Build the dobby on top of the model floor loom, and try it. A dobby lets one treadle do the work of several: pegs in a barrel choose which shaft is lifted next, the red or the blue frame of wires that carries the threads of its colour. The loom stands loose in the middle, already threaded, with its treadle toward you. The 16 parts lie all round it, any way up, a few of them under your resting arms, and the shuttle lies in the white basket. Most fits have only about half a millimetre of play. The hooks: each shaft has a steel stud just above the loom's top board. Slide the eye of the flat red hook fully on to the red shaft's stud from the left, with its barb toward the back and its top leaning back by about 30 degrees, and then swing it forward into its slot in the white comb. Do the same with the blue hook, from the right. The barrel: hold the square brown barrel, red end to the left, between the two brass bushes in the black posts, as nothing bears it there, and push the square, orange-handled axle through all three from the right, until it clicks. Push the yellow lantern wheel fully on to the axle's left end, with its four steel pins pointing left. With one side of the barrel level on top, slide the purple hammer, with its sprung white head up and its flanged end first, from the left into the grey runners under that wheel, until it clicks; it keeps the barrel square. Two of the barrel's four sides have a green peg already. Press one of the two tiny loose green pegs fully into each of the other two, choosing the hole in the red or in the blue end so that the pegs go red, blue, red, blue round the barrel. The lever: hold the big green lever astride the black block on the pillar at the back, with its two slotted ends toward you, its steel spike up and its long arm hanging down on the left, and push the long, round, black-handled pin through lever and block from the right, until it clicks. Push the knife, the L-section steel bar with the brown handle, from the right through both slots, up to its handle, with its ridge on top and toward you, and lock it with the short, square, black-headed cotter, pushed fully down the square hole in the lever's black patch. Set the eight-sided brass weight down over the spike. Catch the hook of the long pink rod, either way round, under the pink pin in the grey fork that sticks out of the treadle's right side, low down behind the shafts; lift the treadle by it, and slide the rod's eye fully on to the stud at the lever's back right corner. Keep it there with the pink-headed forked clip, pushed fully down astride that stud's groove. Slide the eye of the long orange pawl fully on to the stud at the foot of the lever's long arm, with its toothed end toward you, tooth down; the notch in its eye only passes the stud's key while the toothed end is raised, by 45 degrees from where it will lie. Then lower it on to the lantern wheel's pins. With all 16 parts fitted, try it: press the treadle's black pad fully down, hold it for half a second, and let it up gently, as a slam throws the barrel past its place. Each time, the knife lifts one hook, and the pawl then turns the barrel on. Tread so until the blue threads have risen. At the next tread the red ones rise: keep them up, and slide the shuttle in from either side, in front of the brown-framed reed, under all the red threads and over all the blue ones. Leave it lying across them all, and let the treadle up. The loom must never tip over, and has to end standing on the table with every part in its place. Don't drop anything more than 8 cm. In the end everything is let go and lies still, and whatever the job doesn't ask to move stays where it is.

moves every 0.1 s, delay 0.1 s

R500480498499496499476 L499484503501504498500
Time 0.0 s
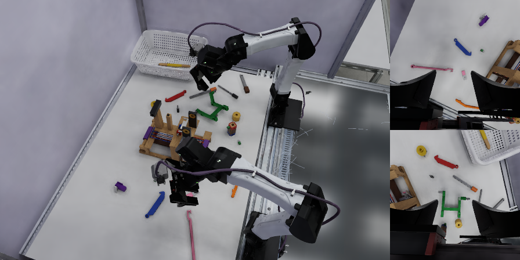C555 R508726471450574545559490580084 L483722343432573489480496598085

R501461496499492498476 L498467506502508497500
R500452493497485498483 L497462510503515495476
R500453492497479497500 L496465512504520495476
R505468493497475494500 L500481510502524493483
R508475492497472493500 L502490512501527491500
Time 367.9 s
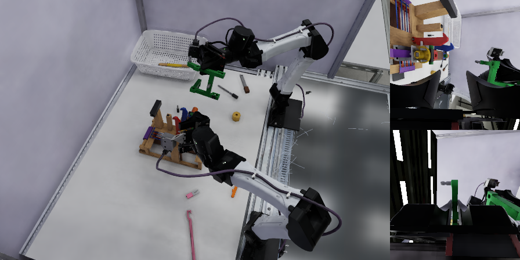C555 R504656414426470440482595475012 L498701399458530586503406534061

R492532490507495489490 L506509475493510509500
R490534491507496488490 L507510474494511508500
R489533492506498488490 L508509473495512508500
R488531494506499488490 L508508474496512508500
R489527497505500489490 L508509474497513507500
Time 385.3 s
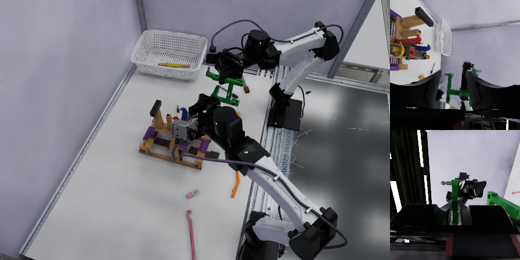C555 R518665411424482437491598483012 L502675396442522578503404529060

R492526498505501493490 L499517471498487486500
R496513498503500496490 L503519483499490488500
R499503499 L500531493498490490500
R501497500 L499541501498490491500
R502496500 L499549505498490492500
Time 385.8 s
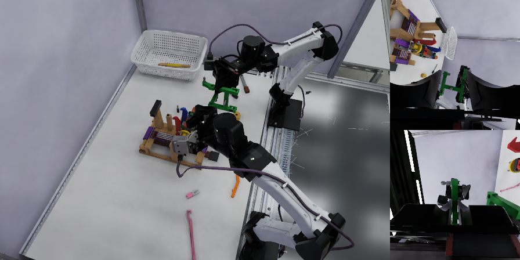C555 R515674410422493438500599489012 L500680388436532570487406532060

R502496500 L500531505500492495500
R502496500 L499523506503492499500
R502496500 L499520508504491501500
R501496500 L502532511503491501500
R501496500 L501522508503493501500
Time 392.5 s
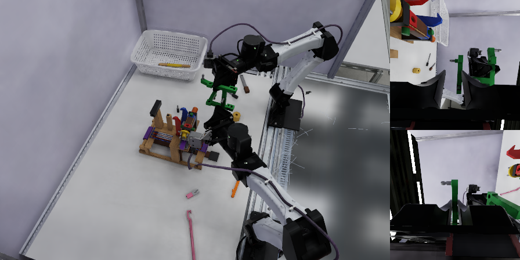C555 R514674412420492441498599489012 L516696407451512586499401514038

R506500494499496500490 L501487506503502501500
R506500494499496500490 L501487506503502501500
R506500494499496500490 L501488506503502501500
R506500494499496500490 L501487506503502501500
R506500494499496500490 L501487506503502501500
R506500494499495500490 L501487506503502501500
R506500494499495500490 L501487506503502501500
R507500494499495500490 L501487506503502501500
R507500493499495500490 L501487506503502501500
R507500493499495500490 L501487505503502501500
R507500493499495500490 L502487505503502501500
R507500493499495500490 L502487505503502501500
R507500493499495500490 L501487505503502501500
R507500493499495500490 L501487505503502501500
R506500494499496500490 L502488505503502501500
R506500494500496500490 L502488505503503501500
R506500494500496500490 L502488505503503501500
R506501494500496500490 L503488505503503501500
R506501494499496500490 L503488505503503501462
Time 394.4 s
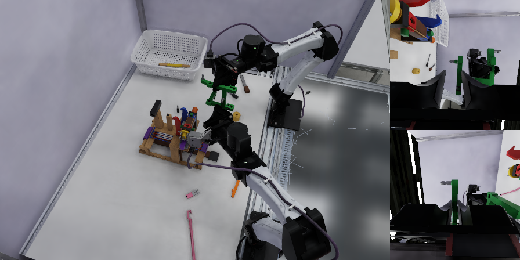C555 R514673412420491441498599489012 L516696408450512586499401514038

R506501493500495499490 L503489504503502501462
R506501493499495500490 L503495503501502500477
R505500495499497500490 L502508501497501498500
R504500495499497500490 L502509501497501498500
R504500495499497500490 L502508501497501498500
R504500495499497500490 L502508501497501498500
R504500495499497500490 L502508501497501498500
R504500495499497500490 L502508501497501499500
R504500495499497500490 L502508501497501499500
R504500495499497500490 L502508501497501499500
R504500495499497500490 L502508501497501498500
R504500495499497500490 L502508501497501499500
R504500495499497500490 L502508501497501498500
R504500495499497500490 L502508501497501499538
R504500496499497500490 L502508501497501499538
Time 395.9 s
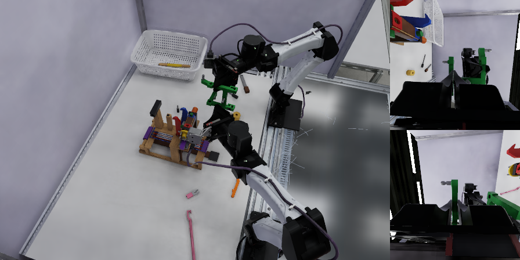C555 R514674412420492440498599489012 L516691408451507587502400509004

R504500496 L502509501497501498530
L502507501
R495504506501503499490 L499501498
R493506507502504499490 L498497497
R493506506502504499490 L497495497
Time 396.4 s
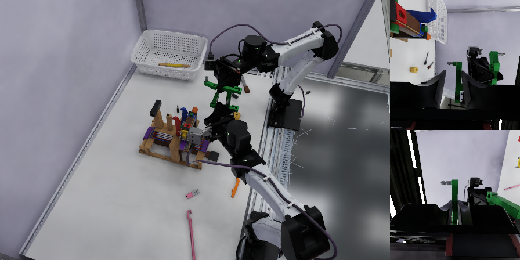C555 R517672409424489435498599487012 L517694409454512588500401513038

R494506505502503499490 L497495497
R495506504501503498490 L498495498
R496506503501502498490 L501494493
R497506501 L504494489502499501500
R498506501 L505495490
R498506501 L506500490
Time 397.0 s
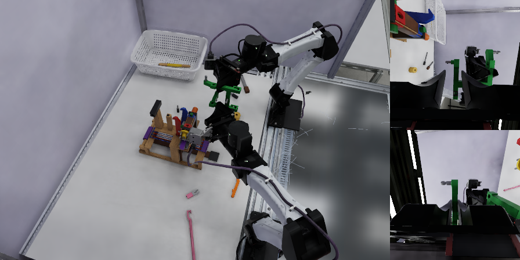C555 R516672410424490436497599487012 L518692408453509588501401511038

R498505500 L505509491
R499505500 L505514491497500498500
R499504500 L504514491497500498500
R500503499 L504513491497500498500
R500502499 L504513492497500498500
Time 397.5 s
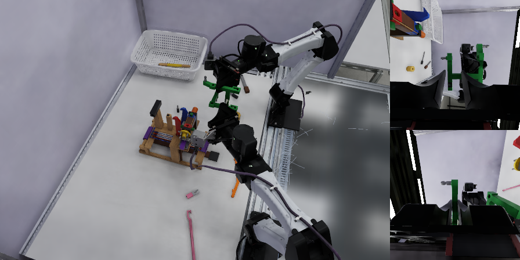C555 R516673410423491437499599487012 L520689404453506588502400508038

L504514493496500498500
L503514495496500498500
L501515498496500498500
L501515500497500498500
L500514500497500498500
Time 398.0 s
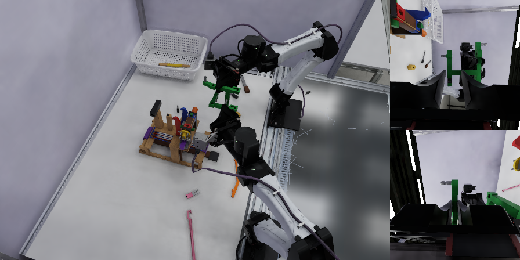C555 R516673410423491437499599488012 L521689402453507588502400509038

L500514500497500498500
L500513500497500499500
L500512500
L500507501
L500503501
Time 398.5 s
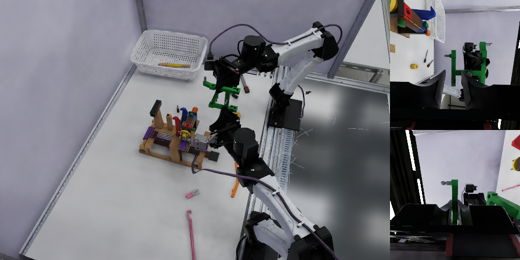C555 R516673410423491437499599488012 L521692402453509588501401511038

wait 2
R496501503500501499490 L501501502500500498500
R494503505500501498490 L502502503499500497500
R492503506499501497490 L502502503499500496500
R495501504 L499502505499500497500
L495500507
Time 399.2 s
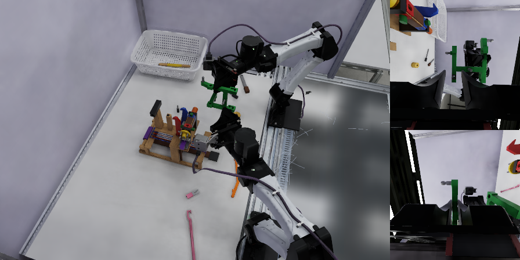C555 R514675411421493439500599488012 L522693402454511588499401512038

R502497499 L494498507
R502496499 L494495507
R502496499 L494490507503499500500
R502496499 L496487506504500500500
R502496500 L496484505505500500500
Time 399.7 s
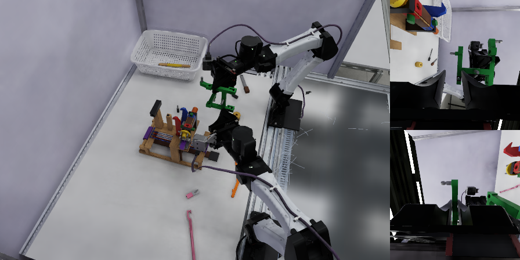C555 R513675412421494439501599488012 L521698404454516587497401517038

R502496500 L497481503505500501500
R502496500 L498480503506500501500
R501496500 L497480503506500501500
R501496500 L497480503506500501500
R501496500 L498482503505500501500
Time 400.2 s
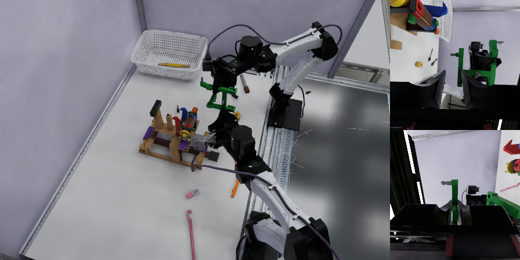C555 R513676411422494438502599487012 L521697405454516587496401516038

R501496500 L498487501504500501500
R501496500 L498494500
R501496500
R500496500 L499502500
R500496500 L500503500
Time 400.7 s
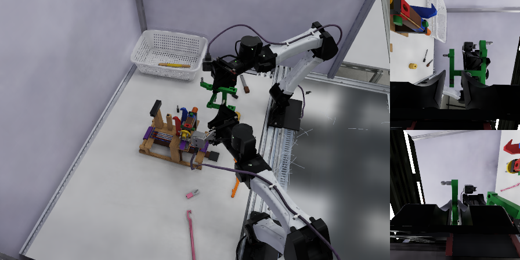C555 R513676411422494438503599487012 L520693405454511588498401512038

R500496501 L500503500
R500497500 L500502500
L500502500
L500502500
L500502500
L500502500
L500502500
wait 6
L497503504499499500500
L494503508
L493502509
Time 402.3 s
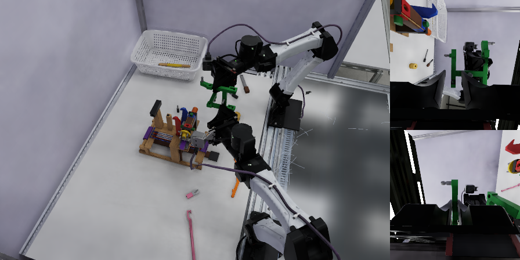C555 R513675412422494438502599487012 L520694406454512588497401512038

L494499509
R502499499 L496496509
R502499498 L498494510
R503499498 L498493511
R502499498 L498490510503501502500
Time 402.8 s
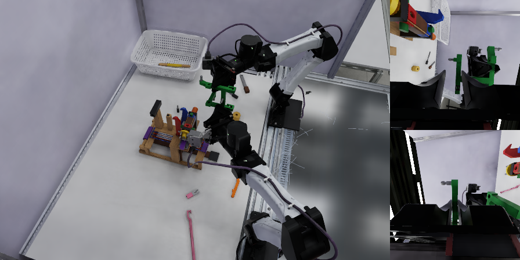C555 R513675413421494439502599488012 L517697409452515587496401515038

R502499498 L499488509503501502500
R501499499 L499489508503501502500
L500488506503501502500
L501488504503501502500
L502488502503501502500
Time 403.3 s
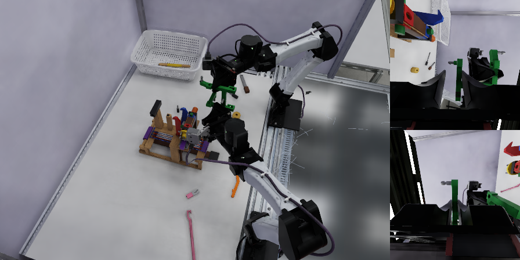C555 R513675412421494439502599487012 L516698411452515587496401515038

L502488502503501502500
L502488502503501502500
L502488502502501502500
L502489502
L502493501
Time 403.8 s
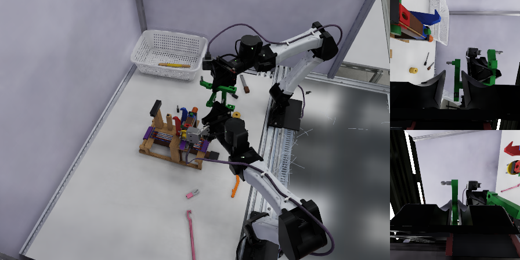C555 R513675412421494439502599487012 L516696412452513587496401513038

L502499500
L501502500
L501503500
L501503500
L501503500
L500502499
L500502499
L500502499
L500502500
L500502500
L500502499
L500502500
L500502500
L500502500
L500502500
L500502500
L500502499
L500502500500500499463
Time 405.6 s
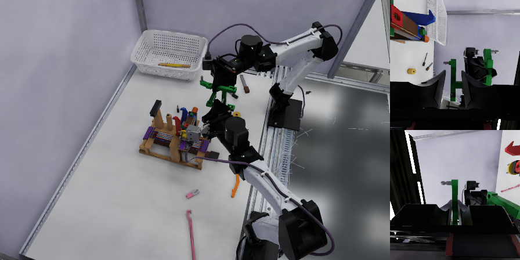C555 R513675412422493438502599487012 L516694412452512587498401513038

L500501500500500499463
L500500500501500499477
L500501500500500500489
L500501500500500500489
L500501500500500500489
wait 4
R500500500500500500525
R500500500500500500525
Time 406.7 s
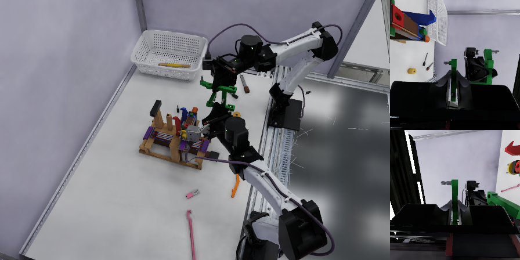C555 R513675412422493438502599487013 L516694412452512587498401513012

R500500500500500500522
R499505500 L500496500
R499506500 L500495500
R499506499 L500495500
R499505499 L500495500
R499505500 L500495500
R499506499 L500496500
R500506504 L500495500
R500506509 L500496500
R501507511 L500496500
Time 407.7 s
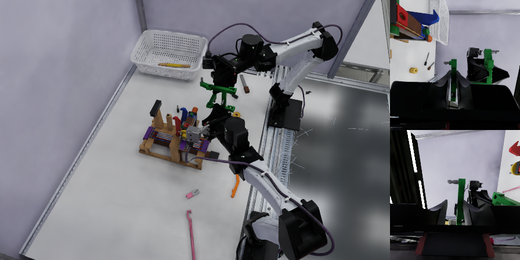C555 R514673412422491438499599486036 L516696412453514587497401514012

R501507509 L500496500
R503508507 L500497500
R502509507
R502510508501499497500
R502511509501500497500
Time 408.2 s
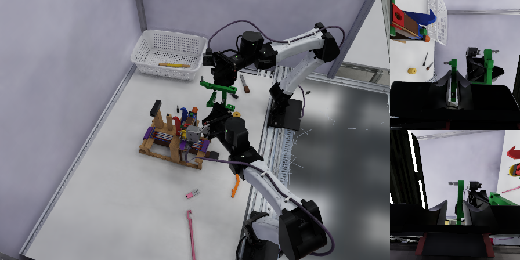C555 R514672416422491439499599487036 L516694412453512587498401513012

R502511507
R502512504
R501512502
R500512501
R500512501
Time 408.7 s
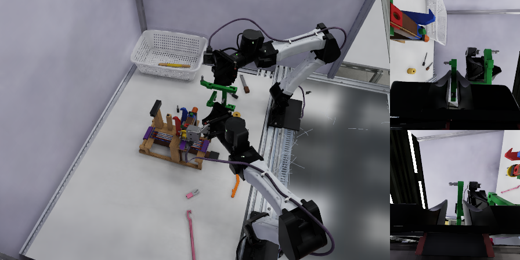C555 R514672418421491439499599487036 L516694412453512587498401512012

R500512501
R500511501
R500509500
R500506500
R500503499 L500498500
L500498500
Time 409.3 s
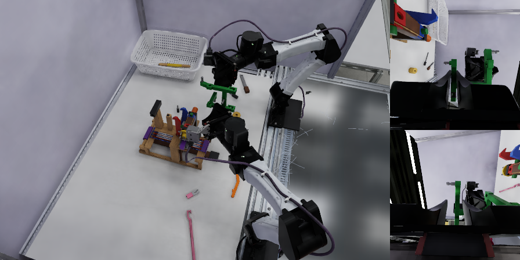C555 R514675418421493439501599487036 L516695412453513587497401514012

L500498500
L500498500
L500498500
L500498500
L500498500
L500498500
L500498500
L500498500
L500498500
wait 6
L500503496
L501507491
L498511486499500501490
L496512483497500501490
R497509512502503499500 L488504483494500504490
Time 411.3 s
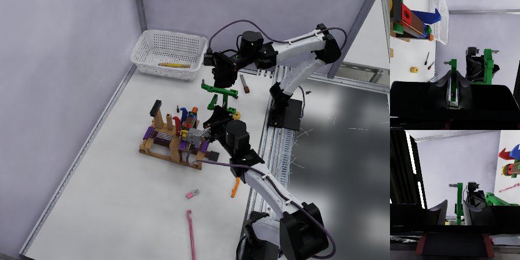C555 R514675418421493439501599487036 L517697410453513587498401513012

R494518525503507497500 L481500483490501505490
R494522529504508496500 L482501485488502505490
R496530521507510494510 L478491487484503507490
R499536509510511492510 L477481487481504508490
R499534503510509493507 L481483490483505507490
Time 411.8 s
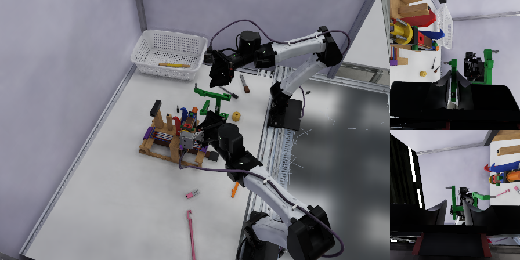C555 R511682427415499447505599489042 L509694403449517585505403522012

R499541502512510491500 L479488492480504506490
R498545504515512489500 L479501493476505505490
R500540503514511490500 L482509495477504502490
R503543503516510490500 L480505494477503504490
R505546505518511489500 L480504494476503505490
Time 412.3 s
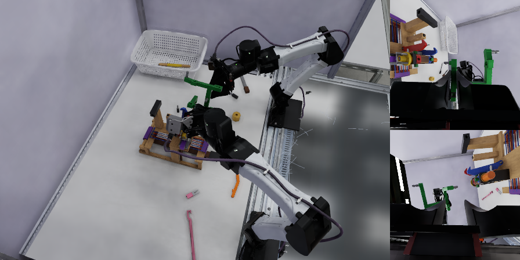C555 R512695426411514456516599499045 L499683401447525581517409538012

R505541505516509490500 L483504496479502503490
R509543506518508489500 L479504498479501505490
R511546509520508488500 L479508498477500505490
R511539507518506490500 L481510498480500504490
R515542509520506489500 L477510499478499505490
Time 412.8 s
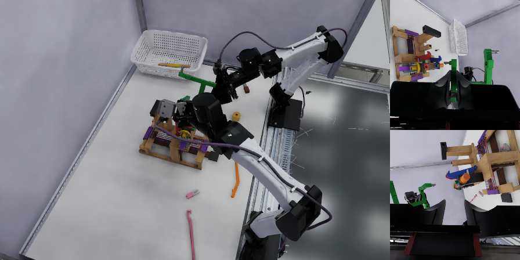C555 R514708426411530467528595513045 L492679402446535577526421555012

R518544512522506488500 L477513499476498506490
R516537512519505490500 L480511499480498504490
R519539515521504489500 L479513502479498506490
R522541520523504488500 L480516503477498506490
R519534516520503490500 L485514503481499505490
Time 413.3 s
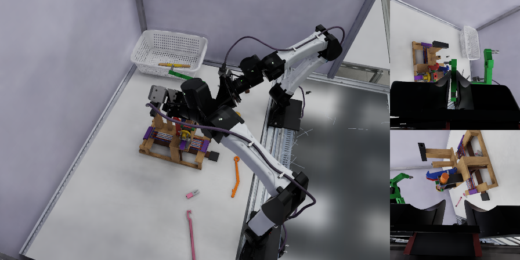C555 R519719428413545478539588528045 L483678404440544567532436570012

R523536520521503489500 L482514504480498506490
R525537524523503488500 L481517502477496507490
R522532522520502489500 L484512502481497505490
R525533526522502489500 L482513504480496507490
R527534530524502488500 L482517501478495507490
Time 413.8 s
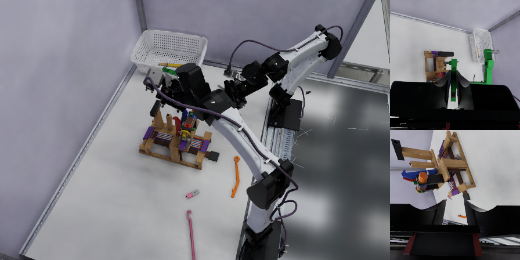C555 R526729432418557490548577542045 L477679408434548557537454581012

R524529526521501490500 L485514499481495506490
R526528531523501489500 L483514500480495507490
R527528536525502488500 L482516498478494507490
R525525532522501489500 L484512496481494506490
R528526537524502488500 L483514495480494507490
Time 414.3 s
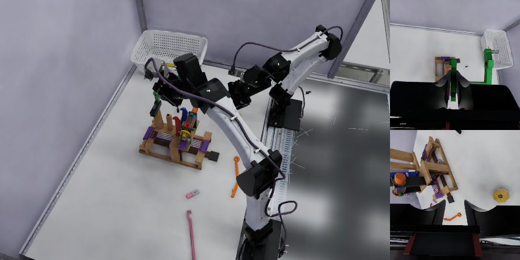C555 R532737440424565504556562554045 L470680412426550546537473589012

R529526541525502488500 L483517491478493507490
R527523538523502489500 L484514491480493506490
R528522542524501488500 L487520491484494505490
R529521545525502488500 L492528489487495502490
R527520542524502489500 L494528488489496501490
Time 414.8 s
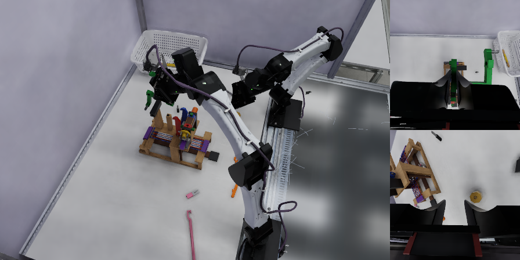C555 R539743450431570517562546564045 L465684412420549533534492594012

R528520546525502488500 L497515489493497501490
R528520549525502487500 L499496490498497503490
R526517547524502488500 L500494489498497502490
R525517545523501488500 L501494489498498501490
R523516541522500488500 L502494489
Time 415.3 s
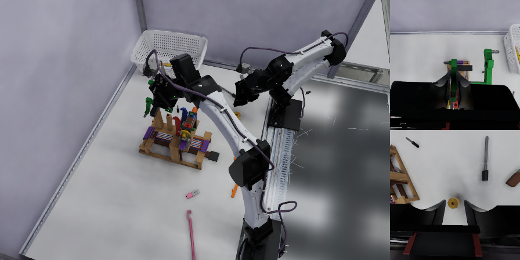C555 R546750463438570534568527569045 L463691412419551529532498595012

R521516539520500489500 L502494489
R518514535518500489500 L502495490
R511510528515499492500 L502495491
R505507523512499495500 L502498493
R501506519510499497500 L501502495
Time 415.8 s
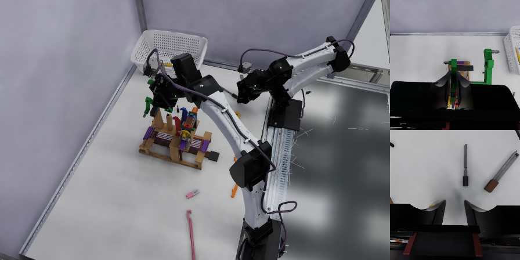C555 R551755473444570545570510570045 L464689411418550528532498595012

R500504516508499498500 L500504498
R499504513507498498500 L500504499
R499504512507498498500 L500503501
R499505511506498498500 L500502501
R500504509505498498500 L499502501
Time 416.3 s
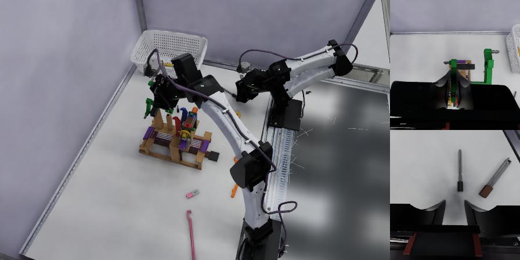C555 R551758478445567550571505570045 L464689409418551527531500595012

R500502507504498498500 L499502501
R500501504503498498500 L499502502
R501500502502498498500 L500502502
R502501502502498498500 L500501502
R503501502502499497500 L500501502
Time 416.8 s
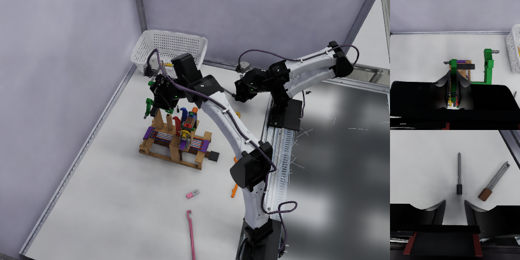C555 R550758479445566551570504571045 L464689409418551527531500595012

R503501502502499497500 L499501501
R503501502502499498500
R503501502
R503501502 L500501502
R503501501 L500501502
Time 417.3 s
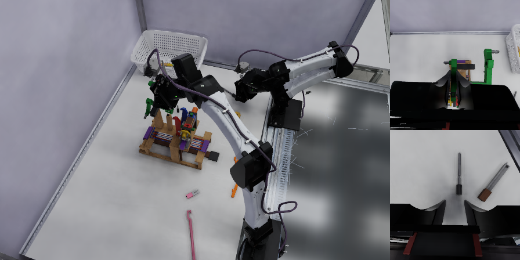C555 R550758479445566551569503572045 L464689409418551527531500595012

R503501501
R502501501
R502501502
R502501501
R502501501
R502501501
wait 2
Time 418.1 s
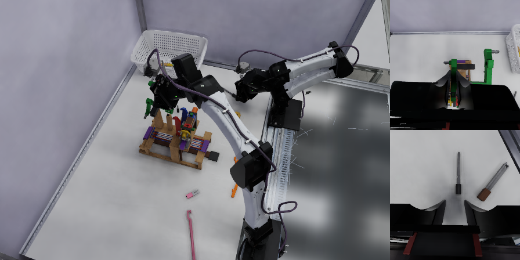C555 R550759480445566551569502572045 L464689409418551527531500595012

hold
hold
hold
R500499503
R500499506
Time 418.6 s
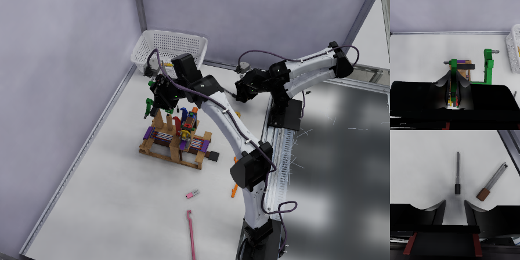C555 R551759480445566551569502572045 L464689409418551527531500595012

R500500508
R499501504
R496501499498496500500
R493499495498496501500
R493498494498496501500
